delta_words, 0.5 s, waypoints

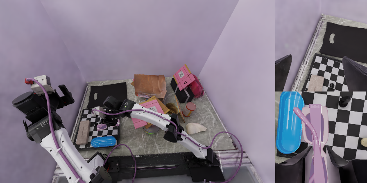R -213 684 288, -71 69 -13, -19 -1 98, 24. L -404 440 332, -32 26 91, 94 0 33, 88. Camera 826, -2 78 63, 100 3 0

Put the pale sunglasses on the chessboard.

R left 31 down 56 near 1 tipaway 1 cw 1 tipleft 4 close 6 L right 0 tipaway 0 open 1
